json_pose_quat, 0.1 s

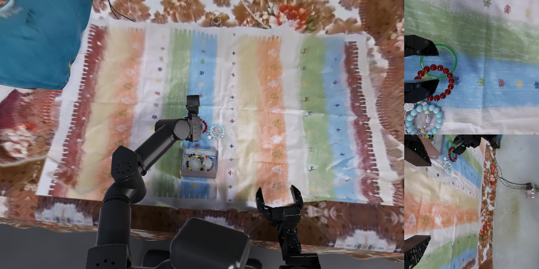R 372 -227 198, 94 14 -30, 16 -99 3, 82. L 634 100 42, 42 6 -90, 13 -99 -1, 9. Camera 54 33 1357, 38 1 -92, 8 -100 2
{"right": {"position": [0.372, -0.227, 0.198], "rotation": [0.037, -0.803, -0.071, -0.591], "gripper": 0.082}, "left": {"position": [0.634, 0.100, 0.042], "rotation": [0.019, -0.974, -0.062, -0.217], "gripper": 0.009}}

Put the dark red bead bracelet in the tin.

{"left": {"position": [0.627, 0.095, 0.083], "rotation": [0.015, -0.974, -0.063, -0.218], "gripper": 0.000}}
